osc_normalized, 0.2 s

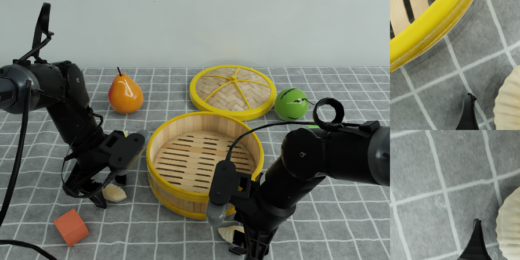R 293 -34 17, 11 31 -94, 97 -24 3, 50. L 381 191 20, -9 -16 -98, -92 39 2, 56. Camera 16 41 503, 73 -1 -68, 0 -100 0

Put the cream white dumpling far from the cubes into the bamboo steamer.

[0.000, 0.000, 0.000, 0.000, 0.000, 0.000, 0.08, 0.000, 0.000, 0.000, 0.000, 0.000, 0.000, -0.12]
